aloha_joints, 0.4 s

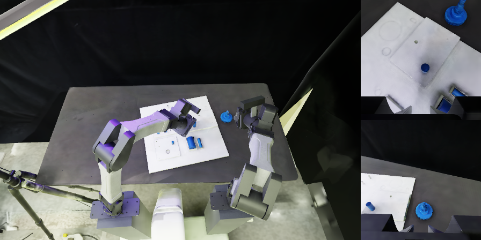R joints -27 65 37 -4 -37 -20, 325 -311 140, 88 23 -42, 26 -97 0, 26. L joints -44 110 76 -23 -1 0, 321 -59 49, 41 -38 -83, -70 -72 -1, 33. Camera -196 -26 926, 56 -2 -83, -6 -100 -2
[-0.768, 1.913, 1.330, -0.396, -0.011, 0.008, 0.44, -0.463, 1.136, 0.651, -0.070, -0.642, -0.357, 0.36]

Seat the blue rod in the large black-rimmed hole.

[-0.772, 1.944, 1.408, -0.314, 0.003, 0.008, 0.45, -0.463, 1.136, 0.651, -0.070, -0.642, -0.357, 0.36]
